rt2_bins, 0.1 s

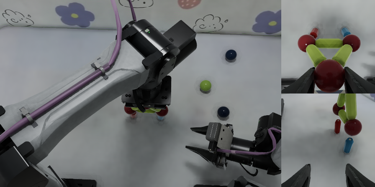R 145 -121 97, 26 89 -37, 96 -28 0, 43. L 219 4 165, -5 0 -100, -2 -100 0, 35. Camera 48 1 721, 33 3 -94, 4 -100 -2

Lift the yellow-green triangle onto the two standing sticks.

0 128 128 128 128 128 128 129 127 127 125 128 128 128 255
